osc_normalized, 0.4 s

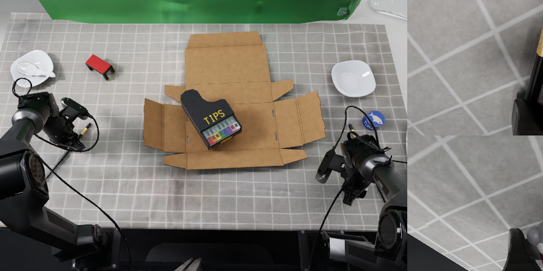R 151 -394 29, -22 -36 -91, 86 -50 -1, 29. L 266 407 18, -13 8 -99, -53 -85 0, 6. Camera 2 2 856, 34 2 -94, 2 -100 -2

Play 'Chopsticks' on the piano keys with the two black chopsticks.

[0.001, 0.001, -0.061, 0.000, 0.000, 0.000, 0.61, 0.000, 0.000, 0.000, 0.000, 0.000, 0.000, 1.00]
